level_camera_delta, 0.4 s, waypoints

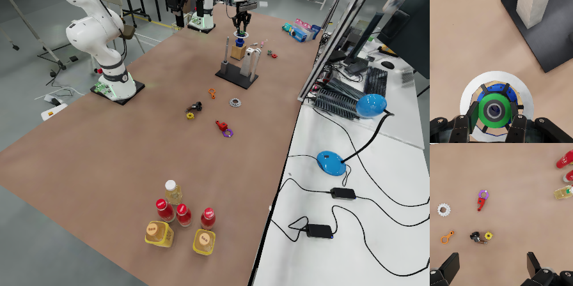R -57 236 598, 5 100 -5, -54 -1 -84, 90. L 225 577 1359, 16 97 -17, -89 7 -46, 46. Camera 767, 5 83 56, 100 -6 0

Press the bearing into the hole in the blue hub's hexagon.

R500500500500500500499 L499512501500500500480
